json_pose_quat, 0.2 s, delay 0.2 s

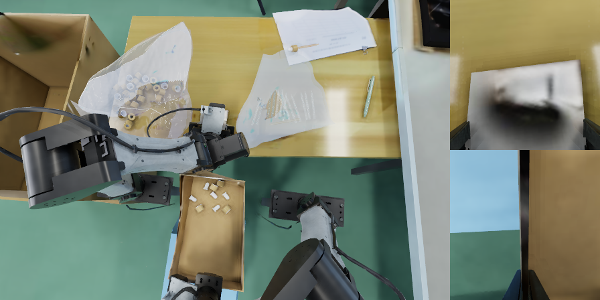R -235 1 -1, 3 -2 -100, 100 -3 3, 4. L 208 49 17, 68 5 -73, 3 -100 -4, 78. Camera 4 -13 715, 19 2 -98, 12 -99 0
{"right": {"position": [-0.235, 0.001, -0.001], "rotation": [0.017, 0.718, 0.696, 0.006], "gripper": 0.004}, "left": {"position": [0.208, 0.049, 0.017], "rotation": [0.026, -0.931, -0.009, -0.364], "gripper": 0.078}}

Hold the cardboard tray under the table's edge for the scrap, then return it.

{"right": {"gripper": 0.000}, "left": {"position": [0.212, 0.047, 0.019], "rotation": [0.016, -0.925, -0.021, -0.379], "gripper": 0.037}}
